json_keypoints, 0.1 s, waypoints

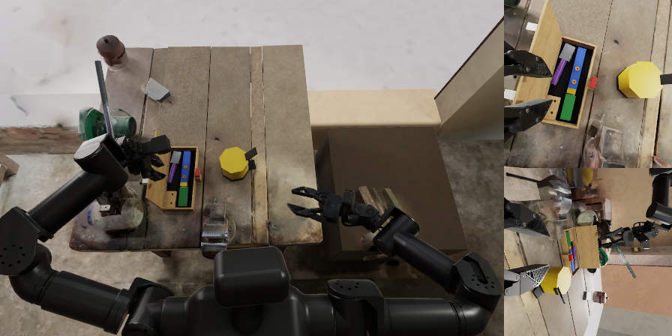R 360 -150 232, 33 91 -24, 94 -34 0, 45. L 468 305 236, 15 -22 -96, -97 -22 -10, 35. Camera 17 -13 1265, 41 0 -91, -1 -100 0
{"right": {"points": [319.9, -259.2, 261.3, 329.3, -138.7, 232.2, 390.4, -161.0, 232.2]}, "left": {"points": [449.7, 331.8, 351.2, 441.6, 299.2, 232.8, 495.1, 311.6, 238.5]}}

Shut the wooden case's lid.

{"right": {"points": [320.6, -259.0, 262.1, 329.4, -138.3, 233.1, 391.1, -160.6, 233.1]}, "left": {"points": [449.3, 353.7, 358.7, 433.2, 332.3, 238.6, 487.2, 338.5, 242.6]}}
